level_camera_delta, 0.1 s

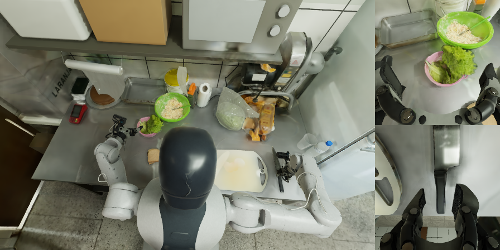R 620 1129 303, 0 100 0, 100 0 -9, 45. L -319 912 563, 33 26 91, 94 2 -35, 121. Camera 1167, 1 86 51, 100 -1 0

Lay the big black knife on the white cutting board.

R501506497500500500501
